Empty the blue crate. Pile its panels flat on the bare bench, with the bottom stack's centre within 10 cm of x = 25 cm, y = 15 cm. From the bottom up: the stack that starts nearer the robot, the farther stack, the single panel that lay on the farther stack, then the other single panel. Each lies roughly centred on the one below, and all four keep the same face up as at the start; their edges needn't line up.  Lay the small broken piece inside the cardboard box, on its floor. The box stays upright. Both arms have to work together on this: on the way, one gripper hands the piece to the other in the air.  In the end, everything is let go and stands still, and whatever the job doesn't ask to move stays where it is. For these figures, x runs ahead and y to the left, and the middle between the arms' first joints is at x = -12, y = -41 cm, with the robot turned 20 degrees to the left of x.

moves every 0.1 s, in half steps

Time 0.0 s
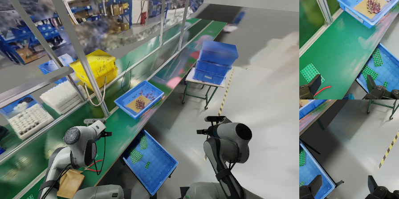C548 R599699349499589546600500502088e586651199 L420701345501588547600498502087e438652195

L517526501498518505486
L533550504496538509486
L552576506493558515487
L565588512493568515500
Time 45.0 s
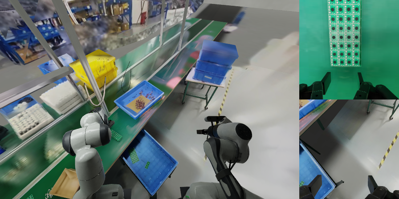C548 R599699349499589546600500502088e586651199 L394787401499600501444500417061e425646313

L572422447496514498529
L609450415496520498516
L630476394496522498500
L635490386499524497500
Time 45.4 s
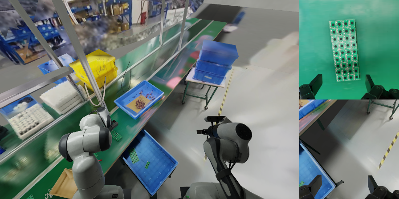C548 R599699349499589546600500502088e586651199 L408780392499600499437499423083e429638304

L635496388501526498500
L631494391501526498500
L628492393501526498500
L626488397501526498500
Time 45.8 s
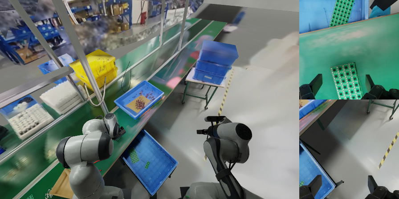C548 R599699349499589546600500502088e586651199 L428782376499600499427499432083e434632295

L624488401503526499500
L624488402503524499500
L625488403503524499500
L625492403503526499500
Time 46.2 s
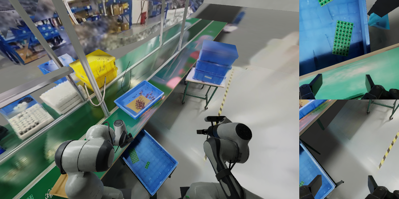C548 R599699349499589546600500502088e586651199 L448783361499600499418499442083e438629287

L623496404503526499500
L609526415503524499500
L595556427503522499500
L557596458503514499500
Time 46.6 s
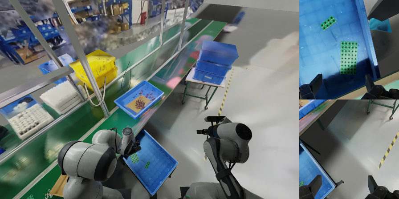C548 R599699349499589546600500502088e586651199 L463786349499600500412499452083e442627283

L525632485501508498500
L500650509
L488658521
L486650531
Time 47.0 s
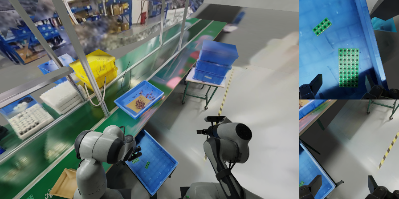C548 R599699349499589546600500502088e586651199 L465805344501600501411501455083e447637301

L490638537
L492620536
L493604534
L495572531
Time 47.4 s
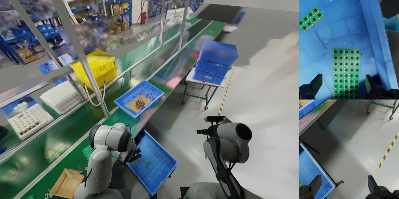C548 R599699349499589546600500502088e586651199 L463821346501600500411500454083e452650316

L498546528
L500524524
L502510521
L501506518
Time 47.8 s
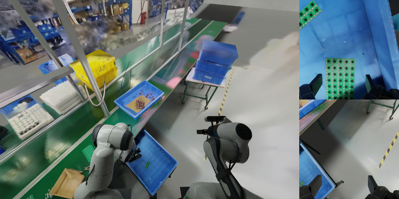C548 R599699349499589546600500502088e586651199 L463824347500600500411500454083e453654319

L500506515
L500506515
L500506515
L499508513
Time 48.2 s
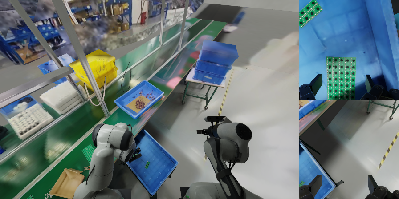C548 R599699349499589546600500502088e586651199 L463824349501600500411501454083e453654319

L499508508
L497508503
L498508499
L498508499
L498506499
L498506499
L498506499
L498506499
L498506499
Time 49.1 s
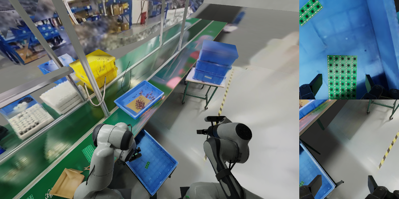C548 R599699349499589546600500502088e586651199 L463824350501600501411501455083e453654319

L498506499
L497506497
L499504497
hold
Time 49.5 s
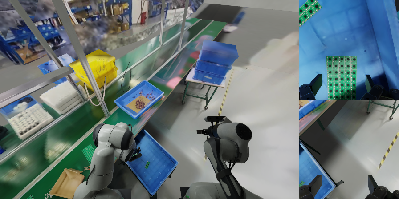C548 R599699349499589546600500502088e586651199 L463825349500600500411500455083e453655320

hold
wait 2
L494506517
L491514533
L491514533
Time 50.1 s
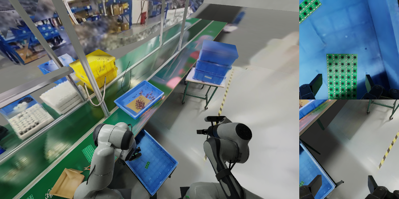C548 R599699349499589546600500502088e586651199 L463826351500600500411500455083e453656320

L492524532
L491530524
L492532523
L493528516
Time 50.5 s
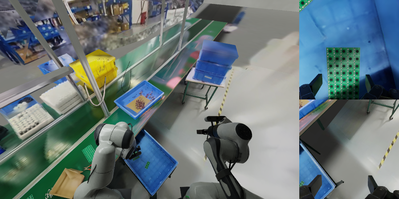C548 R599699349499589546600500502088e586651199 L462829355499600500411499455083e453659323

L494524513
L497522507
L498520504
L499518502
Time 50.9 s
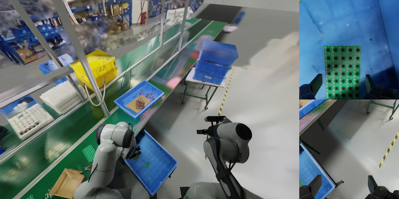C548 R599699349499589546600500502088e586651199 L461832356499600499411499455083e453662325

L501518503
L500520504
L500514504
L500510504
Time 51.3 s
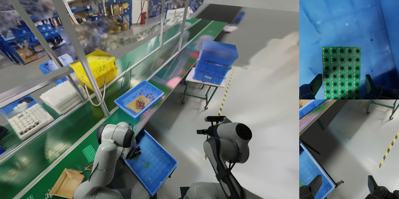C548 R599699349499589546600500502088e586651199 L461834356499600499410498455083e453664326

L502506505
L502502505
L502500505
L500500504
hold
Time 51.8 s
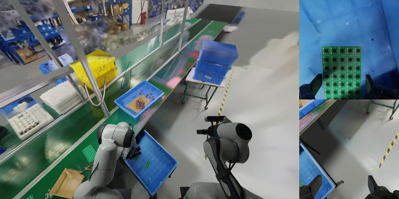C548 R599699349499589546600500502088e586651199 L461835356499600499411498455083e453665326

hold
L502502501
L502504501
L503504499
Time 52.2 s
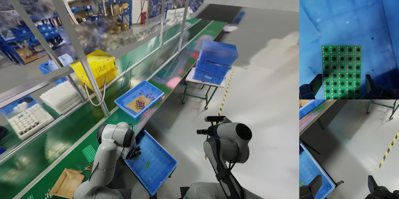C548 R599699349499589546600500502088e586651199 L461835356499600499411499455083e453665326

hold
hold
hold
hold
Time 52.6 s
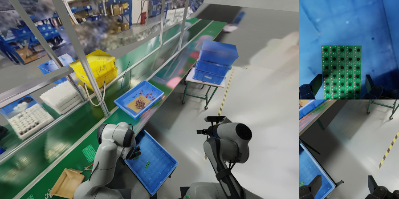C548 R599699349499589546600500502088e586651199 L461835356499600500411499455083e453665327

hold
L506496501
L508492501
L507492503
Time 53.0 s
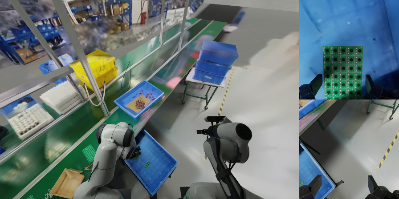C548 R599699349499589546600500502088e586651199 L462835356500600500411500455083e452665327

L505492502
L503496503
L501500503
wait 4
L500500500499500502474
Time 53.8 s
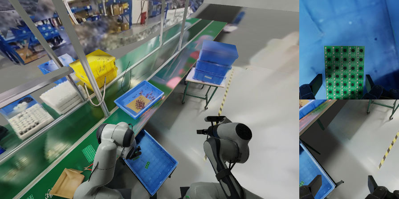C548 R599699349499589546600500502088e586651199 L462835357501600500411501455083e452665327

L500500500499500502474
L500500500499500502475
L502504496497500501485
L502504496497500501485
L502502496497500501485
L502502496
L502502496
L502502496
L502502496
L502502496
L502502496
L502502496
L502502496
L502502496
L502502496
L502502496
L502502496
L502502496
L502502496
L502502496
L502502496
L502502496
L502484496
L502466496
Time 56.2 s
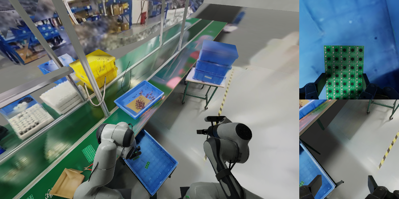C548 R599699349499589546600500502088e586651199 L462835357500600500411501455072e452665326

R476524494493504501460 L513446482499498502490
R455548488486506502460 L523426469499496502490
R422582482478510505460 L539400439499490502490
R395608479471514506476 L553382412497484503490
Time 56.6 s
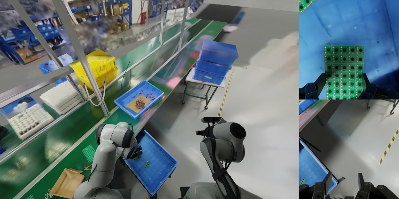C548 R594705347500591541600501499051e585650200 L466829355501600501411501455072e454660322

R384624476467514509492 L552356405497478503490
R381628472465516508500 L545338411498476504490
R383628473465516510500 L524320432499474502490
R384626474465516510500 L508310449499474502490
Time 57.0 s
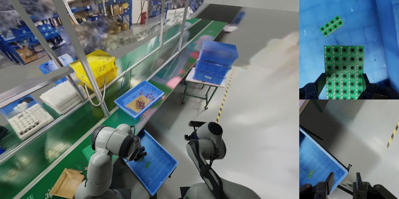C548 R577722343499597525600504492046e586644207 L475811347500600500415500448072e455644307

R383624477465516508500 L489308466500474500490
R382626479465516508500 L480310476500474500490
R382626479465518508500 L455332497501472498490
R383626477464518508500 L432354515501470498490
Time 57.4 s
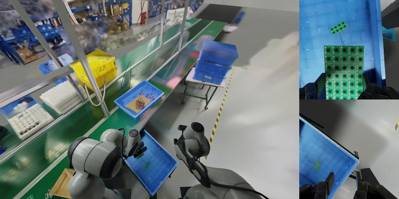C548 R561740339496600508598505483046e586634222 L472787348499600499420499440072e446629285

R382624479463518509500 L403400539501470498490
R377622481463518509500 L385440555501472498490
R376622483463518509500 L377472567499476497490
R374624482463518509500 L377490578499480497490
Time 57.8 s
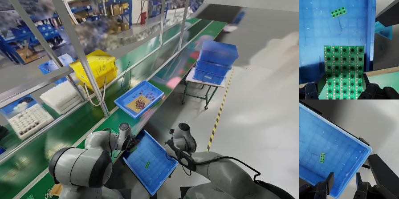C548 R547755335493600494597505476046e584626241 L458777355499600501428500431072e439626277

R372624481461518509500 L380498586499480497490
R373626480461518509500 L386504591496480498490
R371626479461518509500 L387510594496480498490
R371628479463518509500 L388510596496482498490
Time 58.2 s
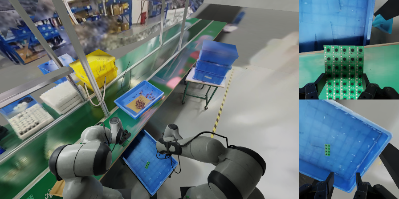C548 R528774331488596475594504467046e577625273 L436777369499600501435500424072e436628284

R376632483463518509500 L390512597497482497490
R381636486464520508500 L391514595497482497490
R398634493471516506500 L408522581497484497490
R409632496478514505500 L427528568497486497490
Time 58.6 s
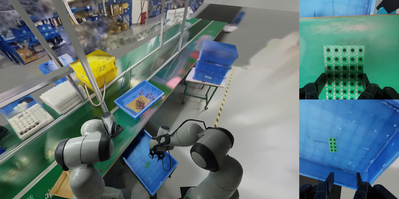C548 R513792329482590461592501461046e570636300 L419778381498600501442500419072e434632295

R425628501486510502500 L460542545497490497490
R437622504491508500500 L483552527497494497490e488534556
R448620509496506500500 L499552517498496495490e490530546
R458620514 L505548513
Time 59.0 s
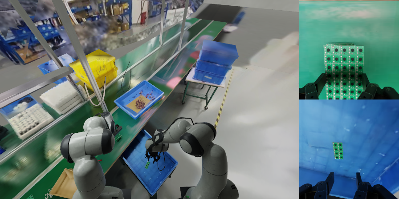C548 R505808329480588457591501458046e564648315 L415785384498600499443498418072e433637302

R467610514 L503536512
R474600514 L503526512
R482568510 L505514513
R490540507 L505504513
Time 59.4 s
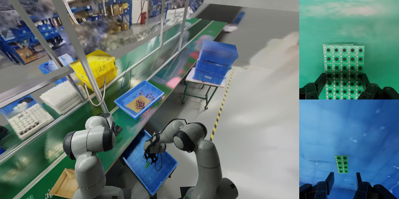C548 R501823331478587457589500455046e559661324 L414790385498600498444497417072e433639306

R497516503 L506500511
R501504503503494497500 L504496511
R503500499503494497500 L504496511
R503500497 L504498511
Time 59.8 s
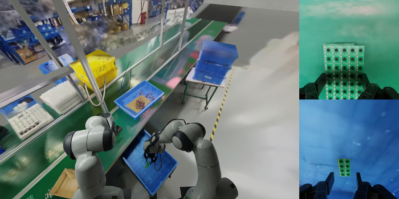C548 R500825332478588457590500456046e558663325 L414791385498600498444497417072e433639306

R505500494 L505498509
R507500494 L505498509
R507500494 L505498509
R507500494 L505498509
R507500494 L505498509
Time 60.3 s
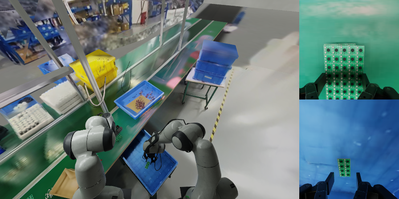C548 R500825332479588457590500457046e558663325 L415790385499600499444498417072e433639306

R507498494 L503498508
R506498496 L502498505
R506498496
R505496498
